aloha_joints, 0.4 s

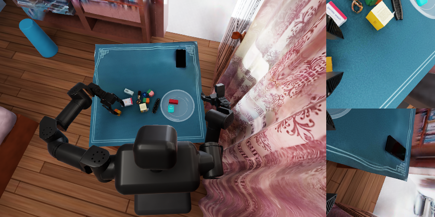R joints -1 -8 -16 -133 34 70 64, 472 -339 120, 77 21 -60, 26 -97 0, 94. L joints -65 66 -79 -91 16 -17 -79, 373 248 78, -28 -45 -85, -82 58 -3, 56. Camera -26 -27 1259, 32 -1 -95, -4 -100 -1
[-1.135, 1.156, -1.378, -1.597, 0.275, -0.293, -1.383, 0.59, -0.018, -0.135, -0.272, -2.317, 0.599, 1.228, 1.111, 1.00]

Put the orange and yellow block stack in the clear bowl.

[-1.122, 1.172, -1.377, -1.535, 0.311, -0.327, -1.398, 0.59, -0.018, -0.135, -0.272, -2.317, 0.599, 1.228, 1.111, 1.00]
